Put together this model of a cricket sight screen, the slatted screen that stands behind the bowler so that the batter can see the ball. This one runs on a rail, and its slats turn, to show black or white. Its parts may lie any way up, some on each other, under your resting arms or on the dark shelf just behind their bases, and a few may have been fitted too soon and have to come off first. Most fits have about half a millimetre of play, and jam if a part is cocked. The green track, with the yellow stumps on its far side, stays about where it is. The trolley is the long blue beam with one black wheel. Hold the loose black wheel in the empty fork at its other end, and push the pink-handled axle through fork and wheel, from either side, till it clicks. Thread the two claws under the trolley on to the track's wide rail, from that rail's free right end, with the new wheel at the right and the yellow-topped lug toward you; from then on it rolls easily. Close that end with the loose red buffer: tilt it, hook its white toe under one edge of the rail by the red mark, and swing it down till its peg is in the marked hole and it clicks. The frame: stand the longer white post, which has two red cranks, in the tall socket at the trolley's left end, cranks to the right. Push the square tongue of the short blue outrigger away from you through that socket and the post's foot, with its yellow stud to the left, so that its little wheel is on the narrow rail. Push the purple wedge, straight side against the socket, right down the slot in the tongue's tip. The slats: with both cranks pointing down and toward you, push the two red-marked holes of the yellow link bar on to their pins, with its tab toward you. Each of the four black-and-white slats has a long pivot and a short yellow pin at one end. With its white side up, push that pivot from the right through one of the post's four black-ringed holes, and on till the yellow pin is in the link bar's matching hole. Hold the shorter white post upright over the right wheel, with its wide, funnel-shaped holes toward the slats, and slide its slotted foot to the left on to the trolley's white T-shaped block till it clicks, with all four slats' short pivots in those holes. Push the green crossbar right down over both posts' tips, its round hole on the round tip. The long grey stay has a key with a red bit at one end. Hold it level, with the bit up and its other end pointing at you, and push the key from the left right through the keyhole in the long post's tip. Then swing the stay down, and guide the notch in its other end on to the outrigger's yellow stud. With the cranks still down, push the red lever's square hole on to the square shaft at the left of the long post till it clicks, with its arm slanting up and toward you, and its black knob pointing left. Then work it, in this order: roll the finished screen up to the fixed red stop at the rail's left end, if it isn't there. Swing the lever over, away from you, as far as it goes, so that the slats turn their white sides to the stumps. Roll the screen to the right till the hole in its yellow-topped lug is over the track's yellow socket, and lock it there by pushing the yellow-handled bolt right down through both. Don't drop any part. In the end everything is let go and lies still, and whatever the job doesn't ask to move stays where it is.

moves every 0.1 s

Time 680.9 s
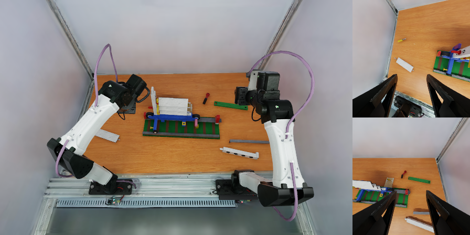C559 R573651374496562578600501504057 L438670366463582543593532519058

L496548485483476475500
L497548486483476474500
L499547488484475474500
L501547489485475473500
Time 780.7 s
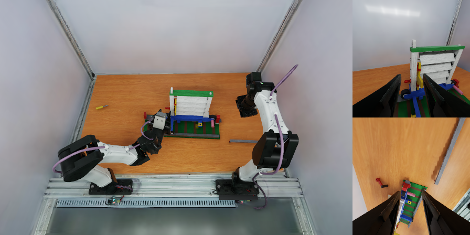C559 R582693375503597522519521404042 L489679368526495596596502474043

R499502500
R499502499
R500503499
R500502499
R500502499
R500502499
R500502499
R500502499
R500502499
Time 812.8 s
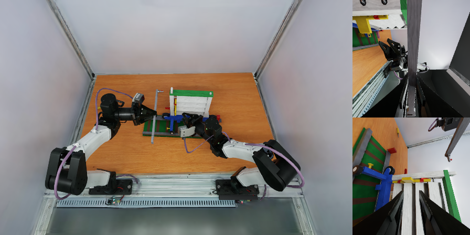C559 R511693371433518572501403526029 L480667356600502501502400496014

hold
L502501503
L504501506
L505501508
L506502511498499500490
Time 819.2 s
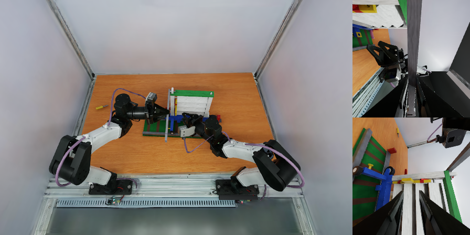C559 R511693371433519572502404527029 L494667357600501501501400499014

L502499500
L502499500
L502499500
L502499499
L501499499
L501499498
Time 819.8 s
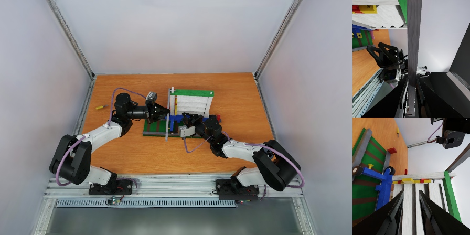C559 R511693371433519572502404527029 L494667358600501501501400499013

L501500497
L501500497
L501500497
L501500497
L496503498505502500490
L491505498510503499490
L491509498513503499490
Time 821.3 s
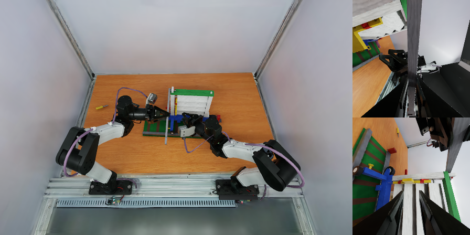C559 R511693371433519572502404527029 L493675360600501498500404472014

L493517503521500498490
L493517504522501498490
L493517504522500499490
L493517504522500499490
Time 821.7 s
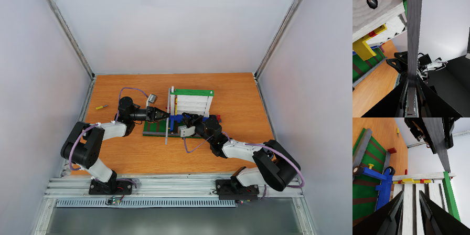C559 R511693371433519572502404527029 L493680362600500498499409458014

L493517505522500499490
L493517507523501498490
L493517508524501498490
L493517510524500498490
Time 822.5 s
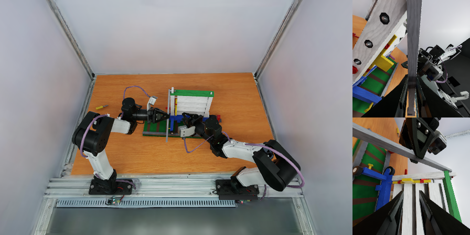C559 R511693371433519572502404527029 L493690368600500496497432427014

L495513516521499499490
L495510513517499499490
L494508512514499499490
L494507510512499499490
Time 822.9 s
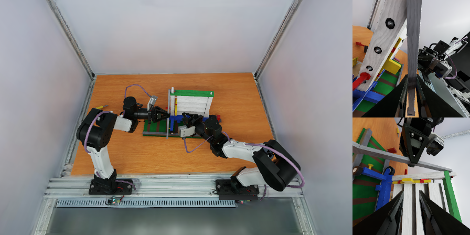C559 R511693371433519572502404527029 L493692371600500496496443418014

L494506511511499499490
L494506511510499499490
L494506511510499500490
L494506511509498500490
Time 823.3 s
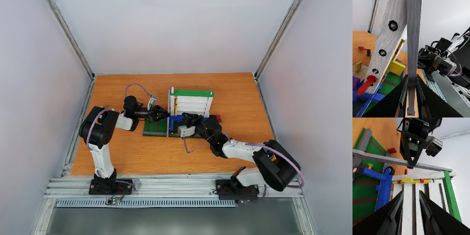C559 R511693371433519572502404527029 L493694373600500495495450414014

L494505510507498500490
L494504508505498500490
L494503507504498500490
L494503505503498500490
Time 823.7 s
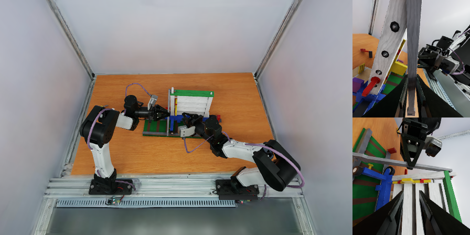C559 R511693371433519572502404527029 L493694374600500495495453412014

L494502505
L494502505
L495502505
L496502504
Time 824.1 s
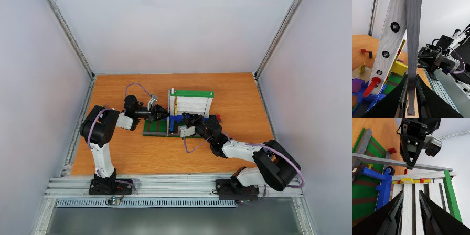C559 R511693371433519572502404527029 L493695374600500494495455411014

L497501503
L497501503
L498501503
L498501502
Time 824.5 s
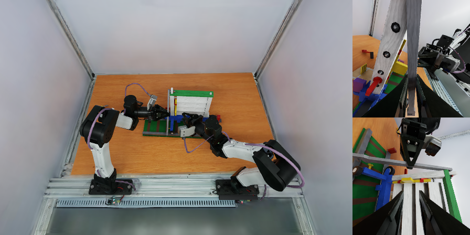C559 R511693371433519572502404527029 L493695374600500495495456411014

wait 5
L501500500
L502500500
L502500500500500499490
L503500500
L503500500501500499490
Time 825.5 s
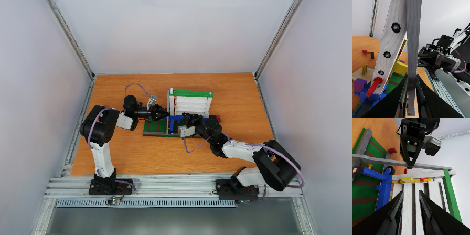C559 R511693371433519572502404527029 L492695375600500495495457410014

L503500500
L503500500
L503500500500500499490
L503500500
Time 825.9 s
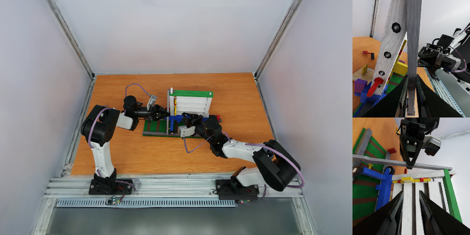C559 R511693371433519572502404527029 L492695375600499495495457410014

L503500501
L503500501500499499490
L502500502
L502501502502499499490
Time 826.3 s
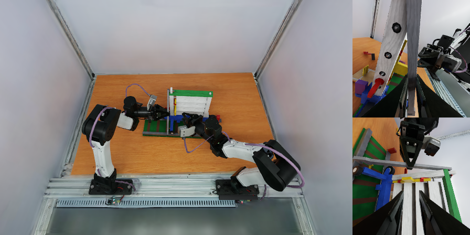C559 R511693371433519572502404527029 L493695375600498496495458409014

L502501502
L501502504503499500490
L500502505503499500490
L500501504
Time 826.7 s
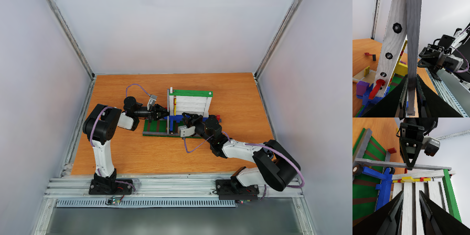C559 R511693371433519572502404527029 L493695376600498496496460409014

L500501503
L500501502
L500501502
L500501502
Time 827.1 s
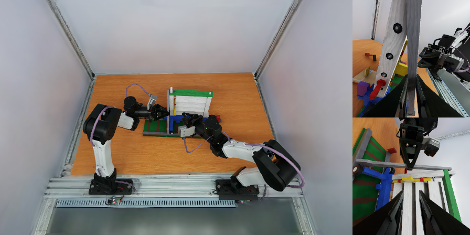C559 R511693371433519572502404527029 L493696376600498496496460408014

hold
hold
hold
hold
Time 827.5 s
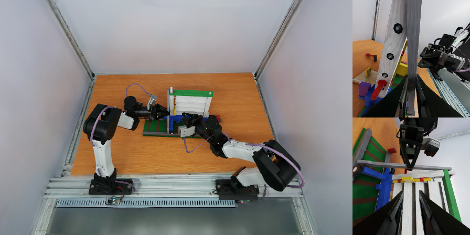C559 R511693371433519572502404527029 L493696377600498496496461408014

hold
L500501501502500500490
L501502503504500500490
L501502504505500500490
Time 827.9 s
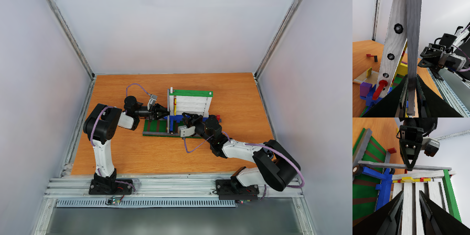C559 R511693371433519572502404527029 L493696377600498496496463407013

L501502505506500500490
L500502505506500500490
L500502505506501500490
L500502505505501500490
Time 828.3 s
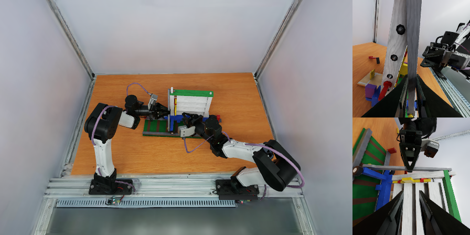C559 R511693371433519572502404527029 L494696379600498496496468405014

L500502504505501500490
L499501503504500499490
L499501503504499499490
L499501503504499499490
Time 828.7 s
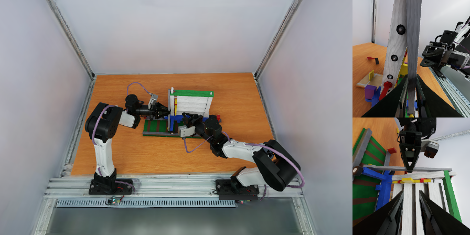C559 R511693371433519572502404527029 L494697379600498494494469405014

L499501504503498500490
L499501504503498500490
L499501504503498500490
L499501504503498500490
L499501504503498500490
L499501504503498500490
L499501504503498500490
L499501504503498500490
L499501504503498500490
L499501504503498500490
L500501502502499500490
L501501501501500500490
L501501500
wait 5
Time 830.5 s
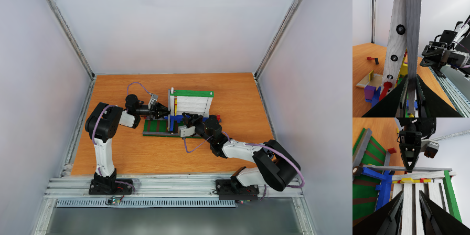C559 R511693371433519572502404527029 L494697379600498494493469405013

R495500500497502498513 L500501500500500500514
R490500500493504496513 L500500500500500500511
R481489500492505496509 L500501500500500500510
R474480497492505498500 L499496497
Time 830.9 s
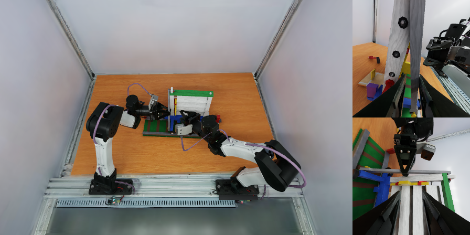C559 R507689371435521573500404528042 L494699379600499495495470405024

R475479496492505498500 L499493497
R479480495491506499500 L493493497
R482480494489507499500 L487493497500503500500
R482476493489508500500 L482493496500503500500
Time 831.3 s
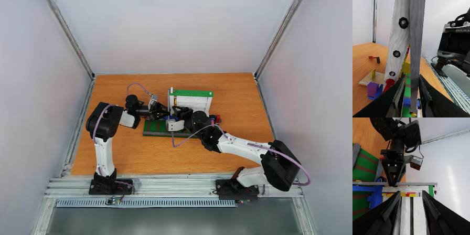C559 R498678370436523574503405532042 L493699380600499495494470405024

R489483494491507499500 L483493496
R492482494490508500500 L483493496
R495482494489509500500 L482493495
R491473492488509502500 L480493494
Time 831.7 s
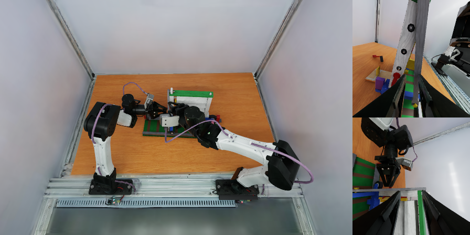C559 R494668368440526576507407537042 L488699382600499496496470405024

R492478493491508502500 L484492492500503499500
R496481495490509503500 L486493491500503499500
R498486497488511502500 L487495490500503500500
R497478497487512504500 L485500491
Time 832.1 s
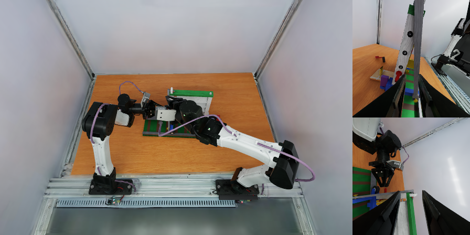C559 R491655367444525579516410541042 L484697382600498497496471404024

R496483497489510504500 L486501492
R501485501487512505500 L491500491
R504488505485514506500 L496500490499503500500
R503493505486513504500 L498500489498503500500
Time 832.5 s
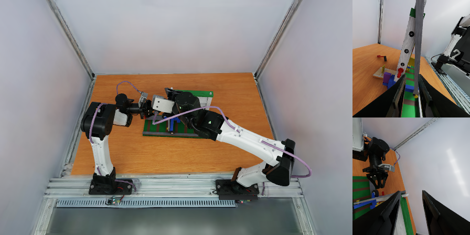C559 R491643368449526582529416545042 L481697383600498497497471404024

R506491508486515507500 L498500489499503500500
R510496511484517508500 L498502490498503501500
R512499518483519510500 L498502492498502501500
R514501523482521511500 L499500495
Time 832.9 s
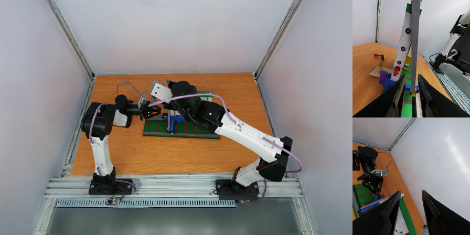C559 R493635370457529585545425549042 L481698380600498495494469405024

R518509527482522511500 L499498497
R519514530481522511500 L499495499
R519522531481522512500 L499495500
R519526532481522512500 L500497501
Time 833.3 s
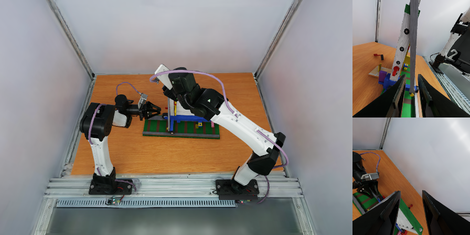C559 R498633380469536588565440547042 L481697380600499495495469405024

R520531534481522512500
R520534535481522512500
R521539535482521512500
R520542533482520512500
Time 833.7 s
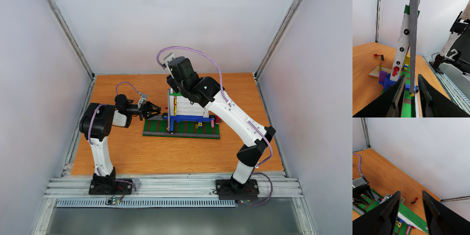C559 R505639391483546587581456539042 L481697380600499495495469405024

R513537522485514509500
R511536521486513509500
R512537522486513510500
R511534520487512509500
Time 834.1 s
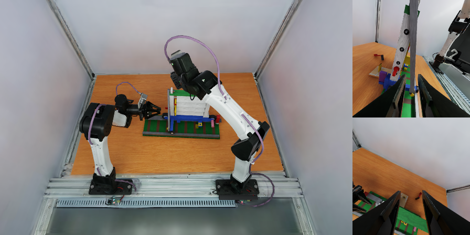C559 R509646399490553584590468531042 L481697380600499495495469405024

R514540523486513509500
R516543523485513508500
R514541520486512508500
R516544520485513508500
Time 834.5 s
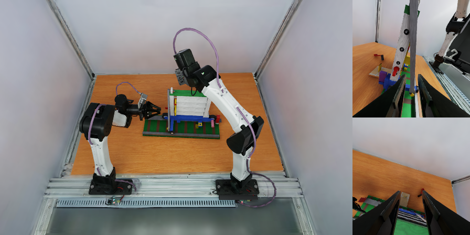C559 R515654407496561579595478521042 L481697380600499495495469405024

R516546519485513509500
R515544517485512509500
R517547516485512508500
R518549515484512508500
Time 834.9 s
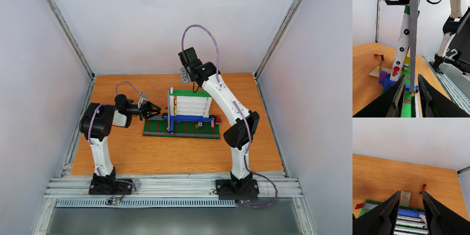C559 R521664413500569572599488510042 L481697380600499495495469405024

R517548513484512508500
R518550512484512509500
R519552511484512509500
R519551508484512509500
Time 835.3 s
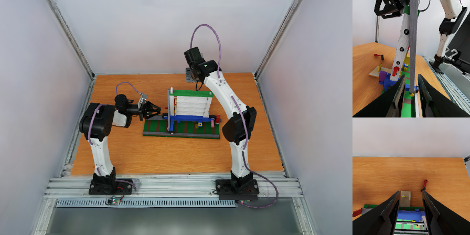C559 R527674419502576565600498499042 L481697380600499495495469405024

R519554506483512508500
R519559505481512508500
R517558503481511508500
R518556501481511509500
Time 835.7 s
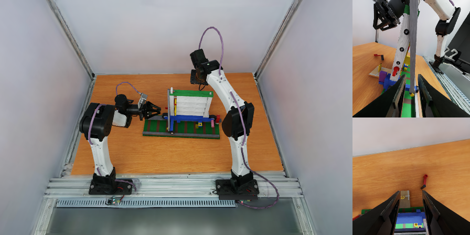C559 R534687422503584554599505487042 L481697380600499495495469405024

R518554498482511509500
R517550496483511509500
R517552494482511509500
R517557491481511509500
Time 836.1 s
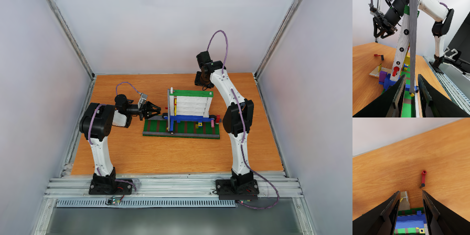C559 R540697425500589545596512476042 L481697380600499495495470405024

R516558489480510508500
R514556486481509507500
R511551484482507506500
R508546482483505505500
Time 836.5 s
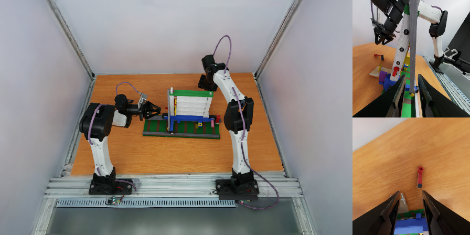C559 R545707425497593535593516466042 L481697380600499495495470405024

R506541483485504504500
R506538483485504503500
R505536483486503502500
R505534483487503502500
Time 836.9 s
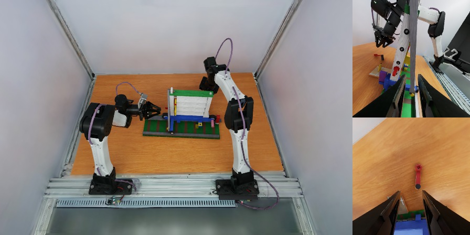C559 R546712424495595531591517463042 L481697380600499495495469405024

R505531483487503501500
R505530482487503501500
R505530483488502501500
R504529483488502501500
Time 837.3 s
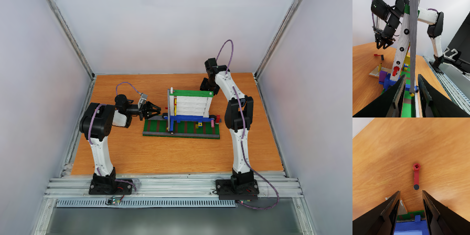C559 R547715424494596528590517461042 L481697380600499495495469405024

R503526483489501500500
R502524484490501500500
R501524484490501499500
R501524484490501499500
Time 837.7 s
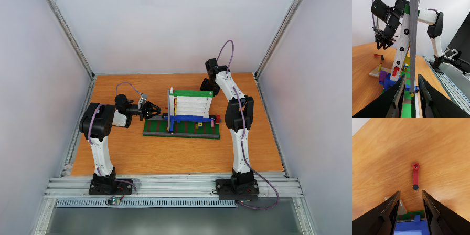C559 R548715424493596527590518461042 L481697380600499495495469405024

R501523485490501499500
R501521485491501499500
R501515488493500500500
R501506492496500500500
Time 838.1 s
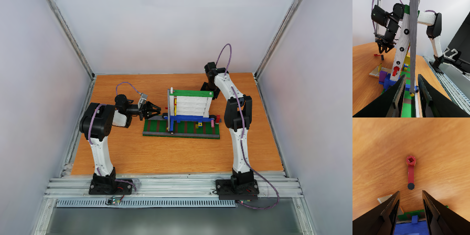C559 R548721420494598519590513458042 L481697380600499495495469405024

R500498498
R500496501
R500496502
R500496503
R500496503
R500496503
R500496503
R500497503
R500497503
R500497503
